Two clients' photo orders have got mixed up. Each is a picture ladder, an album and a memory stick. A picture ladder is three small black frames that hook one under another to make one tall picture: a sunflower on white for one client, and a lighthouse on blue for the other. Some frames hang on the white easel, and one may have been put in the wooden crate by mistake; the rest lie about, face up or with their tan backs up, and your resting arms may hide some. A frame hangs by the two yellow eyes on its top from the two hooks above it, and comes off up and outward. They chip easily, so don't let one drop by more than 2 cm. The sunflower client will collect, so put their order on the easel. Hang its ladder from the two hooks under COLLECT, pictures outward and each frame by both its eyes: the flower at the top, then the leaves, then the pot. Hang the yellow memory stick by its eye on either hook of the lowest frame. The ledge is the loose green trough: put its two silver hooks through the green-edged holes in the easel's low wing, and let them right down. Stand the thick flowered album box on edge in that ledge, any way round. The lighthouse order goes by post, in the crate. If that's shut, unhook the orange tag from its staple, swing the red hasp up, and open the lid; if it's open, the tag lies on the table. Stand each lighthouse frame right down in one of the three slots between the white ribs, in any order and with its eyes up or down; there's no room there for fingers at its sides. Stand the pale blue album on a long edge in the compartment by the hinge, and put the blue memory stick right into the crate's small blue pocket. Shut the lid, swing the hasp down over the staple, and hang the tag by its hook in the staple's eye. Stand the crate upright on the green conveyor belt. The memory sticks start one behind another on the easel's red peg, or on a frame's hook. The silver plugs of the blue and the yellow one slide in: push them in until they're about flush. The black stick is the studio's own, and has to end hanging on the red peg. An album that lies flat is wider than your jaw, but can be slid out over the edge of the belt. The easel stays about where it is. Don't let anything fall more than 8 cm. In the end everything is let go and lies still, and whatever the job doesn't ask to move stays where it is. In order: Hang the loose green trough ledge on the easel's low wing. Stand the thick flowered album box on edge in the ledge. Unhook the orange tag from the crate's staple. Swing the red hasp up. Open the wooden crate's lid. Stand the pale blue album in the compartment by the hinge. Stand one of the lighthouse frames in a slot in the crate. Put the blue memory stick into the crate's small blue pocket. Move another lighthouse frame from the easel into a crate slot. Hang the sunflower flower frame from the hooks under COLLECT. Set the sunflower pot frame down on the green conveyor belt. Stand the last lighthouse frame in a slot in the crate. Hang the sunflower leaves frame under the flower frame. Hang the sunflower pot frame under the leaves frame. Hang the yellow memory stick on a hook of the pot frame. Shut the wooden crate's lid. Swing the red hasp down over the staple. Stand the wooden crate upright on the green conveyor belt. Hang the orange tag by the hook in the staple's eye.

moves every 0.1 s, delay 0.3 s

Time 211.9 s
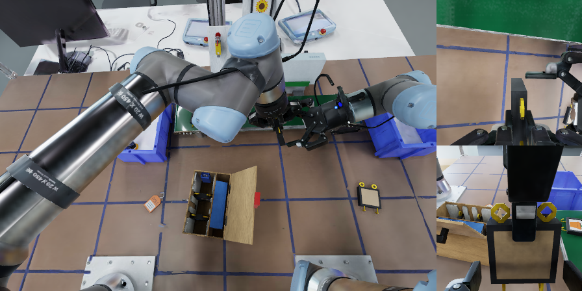C566 R544636323414550491490500599087 L540629324532595503594467509016

R566511483484526484500 L486497494499493501490
R570524475479534480500 L468492486498485503490
R574533470475540476500 L451487480498478505490
R578538467472544474500 L432483472497470508490
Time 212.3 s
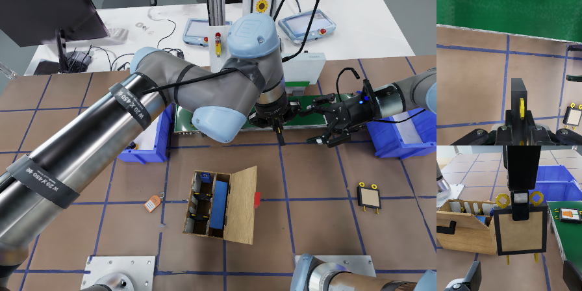C566 R556632323415552494495503600087 L540629324532595503594467509017

R581541464471546473500 L418480466496464510490
R583543463470547472500 L409481459495459511490
R584543462470548472500 L405483454494455512490
R585543462470548472500 L407493445494451513490
